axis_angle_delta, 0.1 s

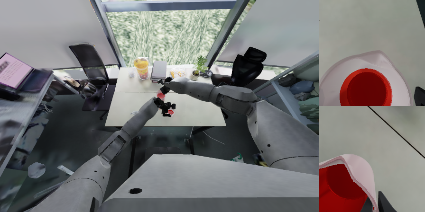R 674 10 127, 21 17 -96, 65 -76 1, 6. L 481 -51 83, -10 -64 -77, -99 16 0, 89. Base. Camera 160 62 874, 44 -1 -90, 0 -100 1

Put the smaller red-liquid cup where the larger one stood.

right position: 0.0 0.0 0.0; rotation: -0.86 -0.40 0.31 0.1; gripper: 0.3
left position: 0.2 -0.1 0.0; rotation: -0.31 -0.85 0.43 0.5; gripper: 7.0
